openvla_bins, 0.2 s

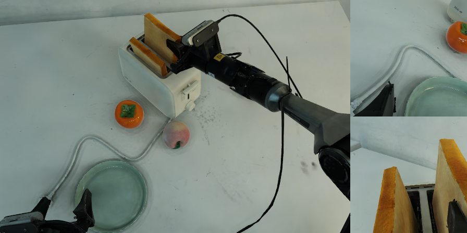R -4 -186 710, -71 -50 50, 70 -59 40, 13. L -239 182 626, 3 -63 78, 95 -22 -22, 100. Camera 767, 0 -45 -89

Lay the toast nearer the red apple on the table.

128 120 112 128 128 128 0 128 128 128 128 128 128 255
